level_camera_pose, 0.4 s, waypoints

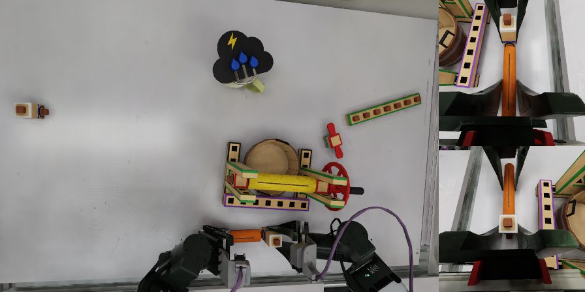R 246 673 -269, -90 43 -1, 0 2 100, 31. L 134 675 -269, 87 49 -1, -2 2 -100, 31. Camera 702, 16 98 -6, 99 -16 0
R562668183410543499500502600031 L533669183587549499498502400031

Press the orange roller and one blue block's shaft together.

R561668183410544499500502600019 L534669183587549499498501400046
